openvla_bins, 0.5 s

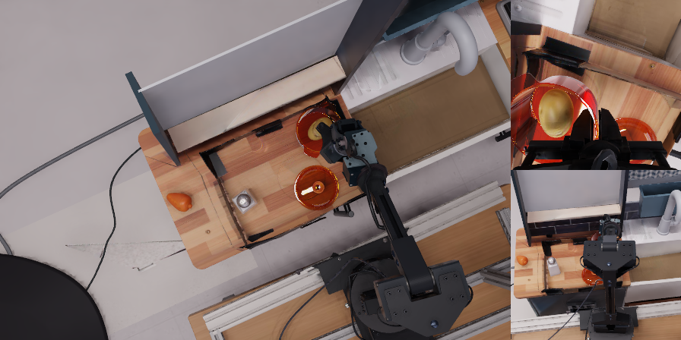R 142 -43 975, -8 2 100, 66 75 4, 5. Camera 1029, 0 -7 -100

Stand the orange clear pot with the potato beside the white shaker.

114 139 121 128 126 110 0
